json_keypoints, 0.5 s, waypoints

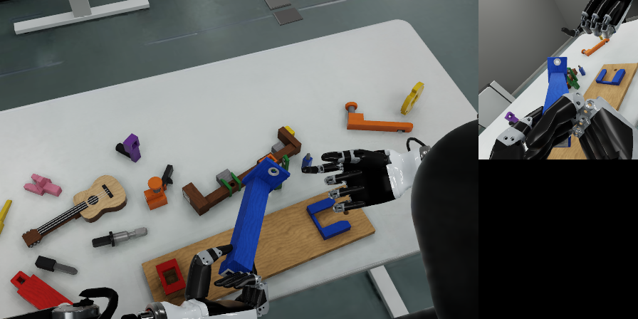R 371 -47 245, 39 80 46, 31 36 -88, 46, tips -47 118 180, -50 183 196, -52 124 145, -72 130 134, -91 136 124. L 293 90 166, 86 -46 -24, -51 -68 -53, 31, tips 51 110 186, 55 177 196, 55 125 144, 76 130 135, 96 133 126. Camera -14 172 858, 56 -15 -82, -26 -97 0
{"right": {"points": [324.1, -142.8, 189.9, 360.5, -58.4, 273.8, 380.6, -35.0, 215.7], "thumb": [-46.5, 117.6, 180.3], "index": [-49.7, 182.9, 196.3], "middle": [-52.4, 124.5, 144.9], "ring": [-71.6, 130.1, 133.8], "little": [-90.9, 136.1, 123.7]}, "left": {"points": [190.6, 144.3, 194.5, 280.5, 72.4, 152.1, 306.4, 106.8, 179.2], "thumb": [51.1, 109.9, 185.6], "index": [54.9, 177.4, 196.4], "middle": [55.0, 125.0, 144.0], "ring": [75.9, 129.7, 135.3], "little": [96.2, 133.3, 126.4]}}

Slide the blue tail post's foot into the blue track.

{"right": {"points": [319.1, -137.1, 160.4, 370.9, -62.5, 246.6, 389.5, -36.0, 182.9], "thumb": [-46.5, 118.3, 180.1], "index": [-49.7, 182.6, 196.3]}, "left": {"points": [190.3, 144.7, 193.8, 288.3, 83.5, 159.8, 298.4, 97.0, 170.5], "thumb": [51.1, 109.8, 185.6], "index": [54.9, 177.0, 196.4]}}
